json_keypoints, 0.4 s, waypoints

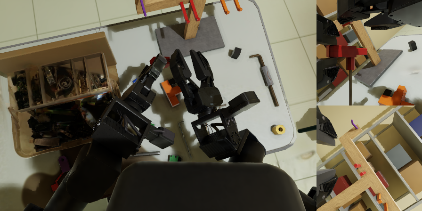R 414 -109 201, 100 8 1, 7 -81 -58, 46. L 412 -27 178, 75 -51 -42, -6 58 -81, 24. Camera 156 24 780, 23 -5 -97, -23 -97 0
{"right": {"points": [294.2, -119.5, 199.6, 411.3, -82.8, 219.9, 416.2, -135.9, 181.9]}, "left": {"points": [321.4, 34.2, 228.1, 410.5, -14.0, 160.2, 413.2, -39.3, 195.9]}}

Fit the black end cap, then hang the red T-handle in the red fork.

{"right": {"points": [265.7, -129.5, 192.9, 384.2, -95.1, 209.2, 386.8, -149.7, 172.3]}, "left": {"points": [321.4, 34.2, 228.1, 411.4, -20.8, 170.1, 412.6, -32.4, 186.3]}}
